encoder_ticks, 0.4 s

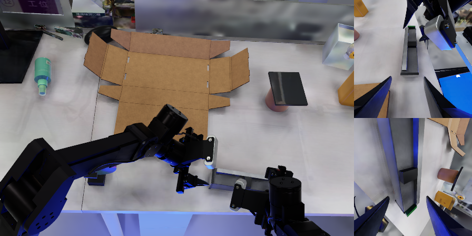R joints 12 66 23 -5 13 -76, 292 -278 51, 67 -8 -74, 73 -8 67, 75. L joints -41 123 86 -15 39 43, 323 -116 62, -8 -79 -61, -99 10 -1, 67. Camera -4 -1 857, 51 -3 -86, 6 -100 7
2184,2795,2312,1995,2195,1181,75,1586,3448,3027,1880,2492,2534,67

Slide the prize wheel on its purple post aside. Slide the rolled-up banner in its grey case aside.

2182,2785,2324,1971,2190,1180,75,1597,3303,2865,1936,2444,2455,68
